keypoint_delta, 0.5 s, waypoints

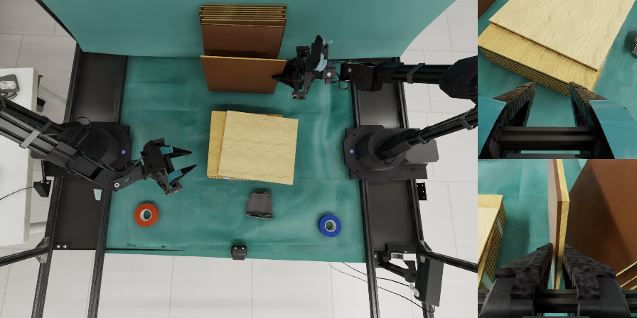R 129 654 383, -94 32 13, 11 -7 99, 7. L -128 667 114, 80 50 34, 38 2 -92, 37. Camera 794, 2 98 17, 100 -2 0

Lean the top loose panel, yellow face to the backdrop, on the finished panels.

R506508571497489484496502470 L500500500502500495498500504
